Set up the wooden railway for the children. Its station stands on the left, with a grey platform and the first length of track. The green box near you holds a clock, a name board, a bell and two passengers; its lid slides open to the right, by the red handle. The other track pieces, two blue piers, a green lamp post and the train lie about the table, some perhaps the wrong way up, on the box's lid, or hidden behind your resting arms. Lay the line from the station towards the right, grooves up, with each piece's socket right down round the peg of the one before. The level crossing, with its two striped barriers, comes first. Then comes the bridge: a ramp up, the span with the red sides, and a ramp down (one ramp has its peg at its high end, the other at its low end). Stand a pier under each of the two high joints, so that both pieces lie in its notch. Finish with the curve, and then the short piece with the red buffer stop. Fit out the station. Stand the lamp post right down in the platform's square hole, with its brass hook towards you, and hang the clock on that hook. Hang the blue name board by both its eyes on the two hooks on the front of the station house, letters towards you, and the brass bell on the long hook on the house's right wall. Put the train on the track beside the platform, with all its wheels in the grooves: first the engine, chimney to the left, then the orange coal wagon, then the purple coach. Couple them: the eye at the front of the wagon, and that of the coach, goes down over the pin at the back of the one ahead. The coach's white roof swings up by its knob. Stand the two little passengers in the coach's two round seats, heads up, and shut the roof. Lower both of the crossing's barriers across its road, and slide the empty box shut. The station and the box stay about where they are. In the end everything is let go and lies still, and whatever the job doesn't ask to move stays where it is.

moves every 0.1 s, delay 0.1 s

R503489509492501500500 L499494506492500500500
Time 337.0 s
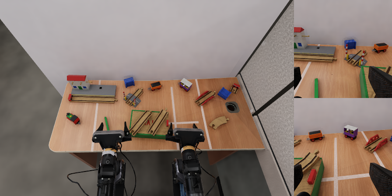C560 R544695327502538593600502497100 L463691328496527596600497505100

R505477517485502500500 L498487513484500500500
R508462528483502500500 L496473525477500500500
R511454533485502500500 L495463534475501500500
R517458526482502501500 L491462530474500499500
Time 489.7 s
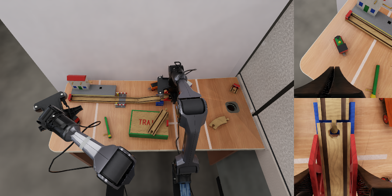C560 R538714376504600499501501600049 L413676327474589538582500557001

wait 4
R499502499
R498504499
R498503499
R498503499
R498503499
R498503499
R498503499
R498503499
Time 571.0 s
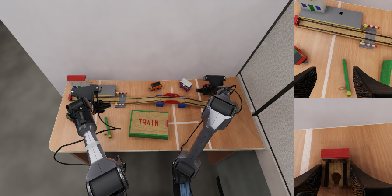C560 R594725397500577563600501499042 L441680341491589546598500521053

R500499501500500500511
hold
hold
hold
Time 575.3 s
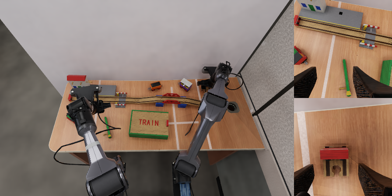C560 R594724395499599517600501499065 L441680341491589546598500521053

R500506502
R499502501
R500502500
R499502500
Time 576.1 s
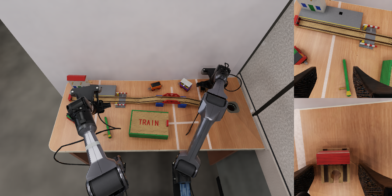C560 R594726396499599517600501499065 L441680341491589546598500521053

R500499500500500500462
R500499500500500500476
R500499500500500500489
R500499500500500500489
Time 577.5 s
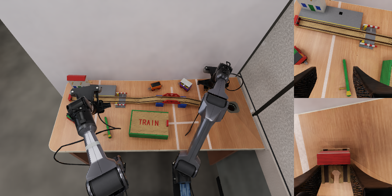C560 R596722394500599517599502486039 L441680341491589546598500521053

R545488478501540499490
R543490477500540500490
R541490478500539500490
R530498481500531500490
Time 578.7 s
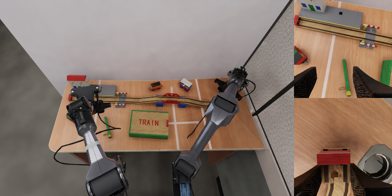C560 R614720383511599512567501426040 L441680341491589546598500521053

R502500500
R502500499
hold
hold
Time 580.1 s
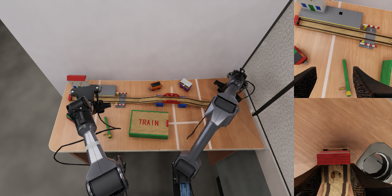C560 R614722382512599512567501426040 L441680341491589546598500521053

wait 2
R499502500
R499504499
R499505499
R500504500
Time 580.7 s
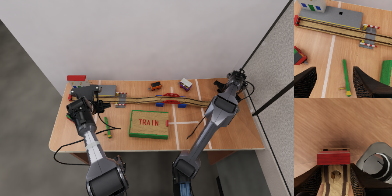C560 R614723381512599512567501426040 L441680341491589546598500521053

R500504501
R500505501
R500505500
R500505500
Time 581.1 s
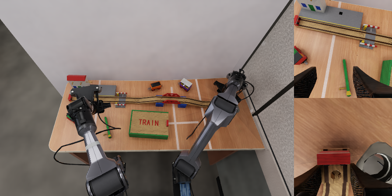C560 R614724381512599512567501426040 L441680341491589546598500521053

R499505500
R499505500
R499505500
R499505500
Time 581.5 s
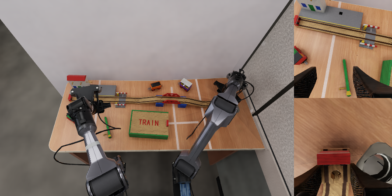C560 R614724382512598512567501426040 L441680341491589546598500521053

R499505500
R499505500
R499504500
R499504500
R499504500
R499504500
R499503500
R500503500
R499503500
R499503500
R500503500
R500503500
R499503500
R499498500
R500492500
R499493500
R499494500
R499494500
R499494500
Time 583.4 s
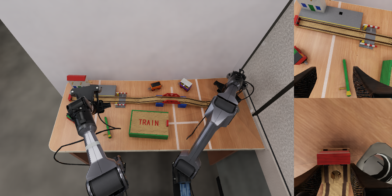C560 R615724382512598512567501426040 L441680341491589546598500521053

R500493500
R500494500
R500494500
R500495500
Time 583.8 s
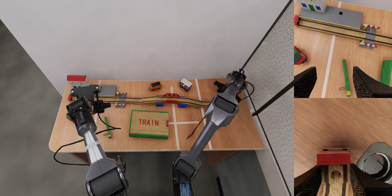C560 R614723381512599512567501426040 L441680341491589546598500521053

R500496501
R501496501
R501497501
R500498500
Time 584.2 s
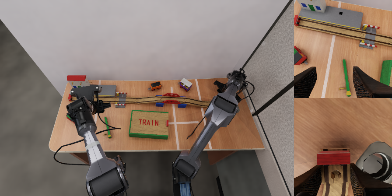C560 R614723381512599511567501426040 L441680341491589546598500521053

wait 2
R500495500
R499492500
R499495500
R500499501
R500502502
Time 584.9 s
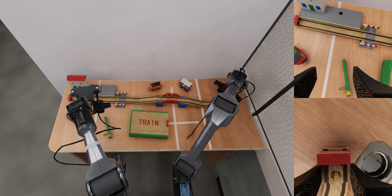C560 R614722381512599511567501426040 L441680341491589546598500521053

R500504502
R500504502
R500503502
R500503502
R500503502
R500503501
R500503500
R499503500
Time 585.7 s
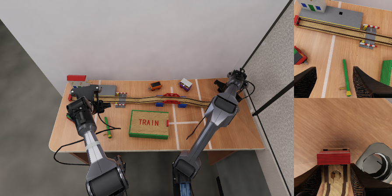C560 R615722382512598512567501426040 L441680341491589546598500521053

R499503499
R499503499
R499502499
hold
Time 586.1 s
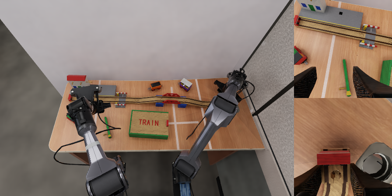C560 R614722382512599512567501426040 L441680341491589546598500521053

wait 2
R500502500
R500503500
R500505500
R500505500
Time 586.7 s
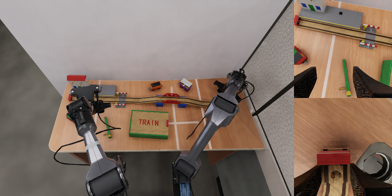C560 R614723381512599512567501426040 L441680341491589546598500521053

R500505501
R500505500
R500505500
R500504500
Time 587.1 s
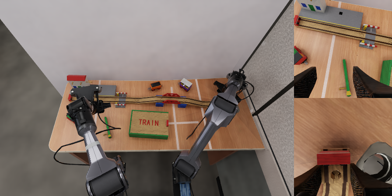C560 R614724381512599512567501426040 L441680341491589546598500521053

R500504500
R500505500
R500504500
R500504500
R500504500
R500504500
R500504500
R500504500
R500503500
R500503500
R500504500
R500498500
R500492500
R500493500
R500493500
R500493500
R500493500
R500493500
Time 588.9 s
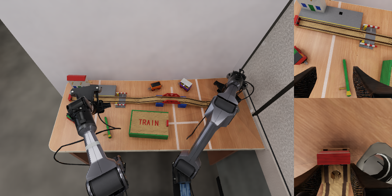C560 R615724382512599512567501426040 L441680341491589546598500521053

R500494500
R500494500
R500494500
R500495500
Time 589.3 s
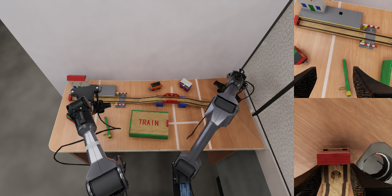C560 R614723381512599512567501426040 L441680341491589546598500521053

R500496501
R500497501
R500497501
R500498500
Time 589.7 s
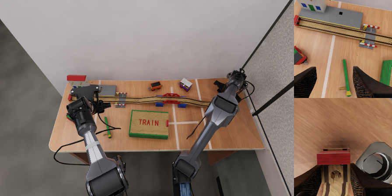C560 R614723381512599511567501426040 L441680341491589546598500521053

R500498500
hold
hold
hold
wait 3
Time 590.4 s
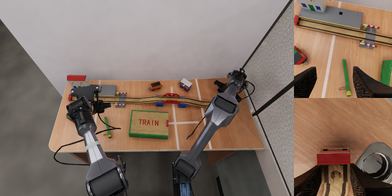C560 R614722381512599512567501426040 L441680341491589546598500521053

hold
R500500500
R499498500
R499501500
R500504500
R500505500
R500504500
R500503501
R501503501
R501503501
R501503501
R501503501
R500503501
R500502500
R500502500
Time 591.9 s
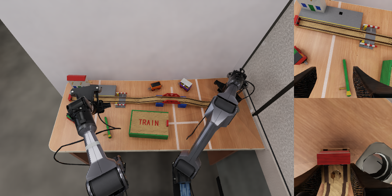C560 R615722382512599512567501426040 L441680341491589546598500521053

R500502499
R500502500
hold
hold
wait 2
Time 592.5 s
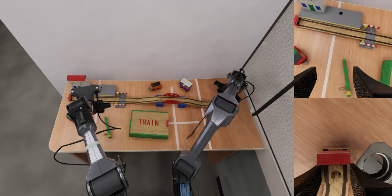C560 R614723382512599512567501425040 L441680341491589546598500521053

hold
R500501500
R500503500
R500505500
R500507500
R499506499
R499505498
R499503498
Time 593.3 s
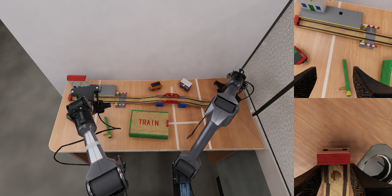C560 R615724382512598512567501426040 L441680341491589546598500521053

R499503498
R499503498
R499503498
R499503498
hold
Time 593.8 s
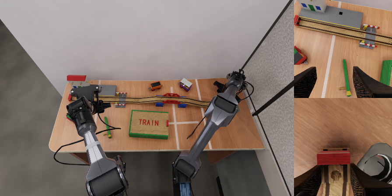C560 R615724382512599512567501426040 L441680341491589546598500521053

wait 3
R500502500
R500505500
R500508500
R500506500
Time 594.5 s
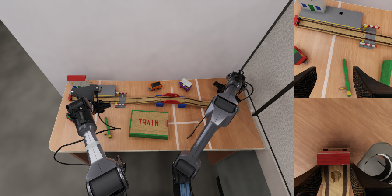C560 R614725381512599512567501426040 L441680341491589546598500521053

R500503500
hold
hold
R500501500500499500514 L485508500496508501536
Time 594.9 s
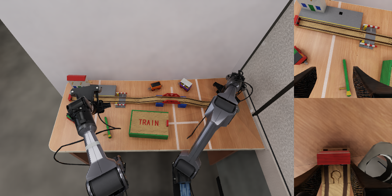C560 R614727381512599512567501425040 L441680341491589546598500521053

R500501500500499500513 L470516501493516502536
R498489498500500500509 L457524502490525503522
R496477496 L452529502488530503500
R495465495 L449530502488532503500
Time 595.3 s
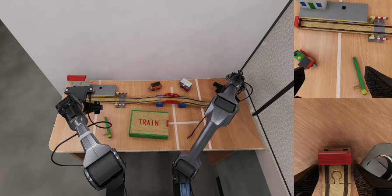C560 R614726382512599512567501426051 L430686342495592540600503505088

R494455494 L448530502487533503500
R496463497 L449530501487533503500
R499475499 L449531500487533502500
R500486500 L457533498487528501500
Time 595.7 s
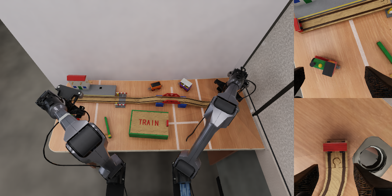C560 R613717380512599511567501425051 L411696345503596528595506469089

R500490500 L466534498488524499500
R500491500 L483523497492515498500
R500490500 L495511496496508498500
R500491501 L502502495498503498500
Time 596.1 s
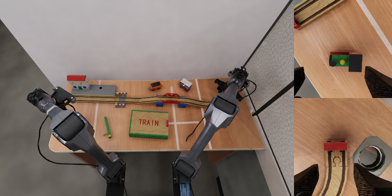C560 R613716380511599511567501425051 L400706345507598517585503448089

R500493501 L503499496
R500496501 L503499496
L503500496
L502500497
